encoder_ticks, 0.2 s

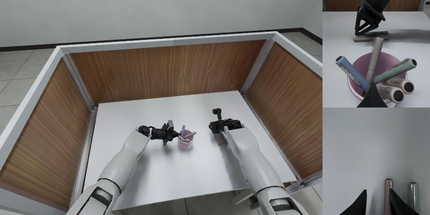R joints -20 -13 9 59 -2 -37 20, 729 -249 57, 59 22 -78, 28 -96 -5, 29. L joints 25 12 -31 -52 5 -10 58, 634 -31 106, 16 -92 -34, -99 -17 -1, 0. Torso joints -170. Base. Camera 158 61 879, 66 1 -75, 0 -100 -1
1818,1905,2151,2715,2022,1623,2274,29,2332,2182,1696,1455,2101,1931,2712,0,-170,0,0,2048

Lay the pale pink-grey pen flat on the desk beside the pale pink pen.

1873,1891,2134,2791,1994,1653,2315,29,2331,2184,1696,1452,2100,1939,2711,0,-170,0,0,2048
